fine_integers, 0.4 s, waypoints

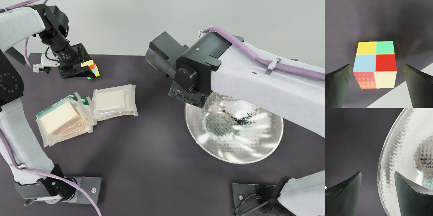R 282 -59 126, 46 -17 -87, -37 -93 -1, 51. L 451 332 31, 1 -2 -100, 92 38 0, 82. Camera 55 0 561, 39 4 -92, 4 -100 -2
28159,-5942,12564,29017,-5682,7735,5065,45075,33151,3080,17339,26007,-181,8179

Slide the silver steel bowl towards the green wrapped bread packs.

27866,-6241,11532,28916,-5581,7541,5034,45069,33150,3087,17339,26007,-176,8201
